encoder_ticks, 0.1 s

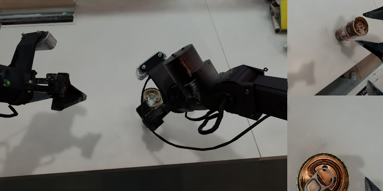R joints 44 82 54 -22 3 1, 284 -41 108, 47 41 -78, 66 -75 0, 87. L joints -17 64 63 -56 27 -5, 245 147 202, 31 -58 -75, -42 -79 44, 87. Camera -42 9 609, 56 -3 -83, -6 -100 0
2547,2985,2667,1795,2082,2058,87,1854,2782,2770,1415,2351,1996,87

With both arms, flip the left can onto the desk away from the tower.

2544,3017,2666,1832,2076,2050,87,1907,2819,2804,1393,2426,1925,87
